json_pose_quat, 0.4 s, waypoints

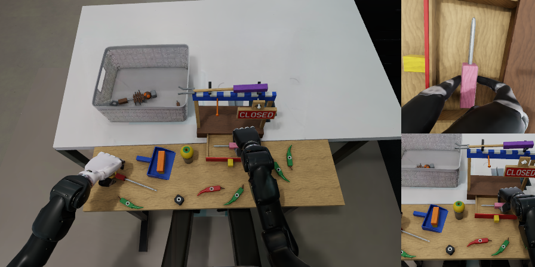R 517 -114 21, 10 17 -98, 99 2 11, 19, tips 2 93 166, 2 133 185, -10 96 122, -27 101 119, -48 106 117. L 430 292 35, -1 0 -100, 91 -42 -1, 42, tips -5 96 166, -3 155 173, 7 109 114, 24 112 115, 42 111 114. Camera 146 -12 862, 45 2 -89, -4 -100 -4
{"right": {"position": [0.517, -0.114, 0.021], "rotation": [0.023, -0.693, -0.713, -0.099], "gripper": 0.019, "thumb": [0.002, 0.093, 0.166], "index": [0.002, 0.133, 0.185], "middle": [-0.010, 0.096, 0.122], "ring": [-0.027, 0.101, 0.119], "little": [-0.048, 0.106, 0.117]}, "left": {"position": [0.430, 0.292, 0.035], "rotation": [0.001, -0.842, -0.539, 0.005], "gripper": 0.042, "thumb": [-0.005, 0.096, 0.166], "index": [-0.003, 0.155, 0.173], "middle": [0.007, 0.109, 0.114], "ring": [0.024, 0.112, 0.115], "little": [0.042, 0.111, 0.114]}}

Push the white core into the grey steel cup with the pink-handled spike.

{"right": {"position": [0.515, -0.112, 0.017], "rotation": [0.026, -0.691, -0.716, -0.099], "gripper": 0.029}, "left": {"rotation": [0.002, -0.842, -0.539, 0.006], "gripper": 0.040}}
